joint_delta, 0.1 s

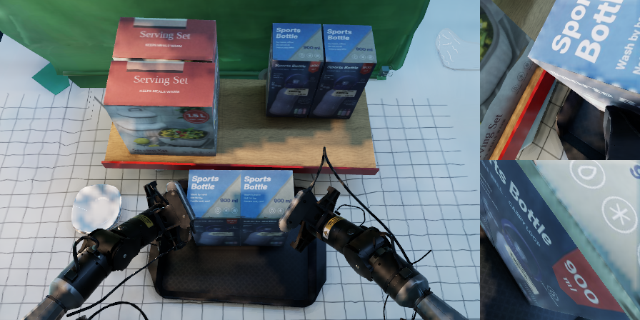R joints 35 66 -39 1 20 -28, 269 -112 177, 58 41 -70, 77 -56 32, 0. L joints -28 63 -39 -13 23 52, 269 131 183, 60 -42 -68, -79 -44 -42, 0. Camera -2 6 964, 44 1 -90, 1 -100 0

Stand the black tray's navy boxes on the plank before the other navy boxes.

R509479439501527504500 L466493417534528442500
